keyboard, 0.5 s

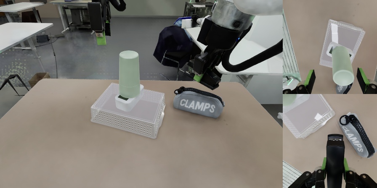R 203 251 418, -10 98 14, 81 0 58, 32. L -107 150 449, 0 100 -1, -2 1 100, 83. Camera 484, 1 62 78, 100 -2 0

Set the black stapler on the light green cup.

R> a49 r28 w40 x32 L> a62 s9
